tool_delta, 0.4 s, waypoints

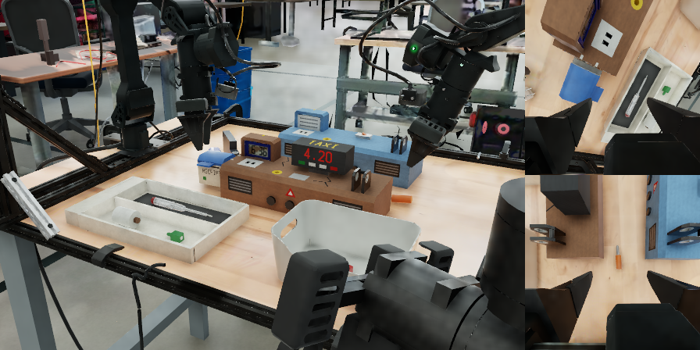R 291 316 861, -30 94 17, 50 0 87, 79. L -122 308 920, 9 98 -20, -4 -20 -98, 79. Camera 426, 0 38 92, 100 1 0

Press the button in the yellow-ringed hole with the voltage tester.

R500500500500500500501 L445564570515503556501
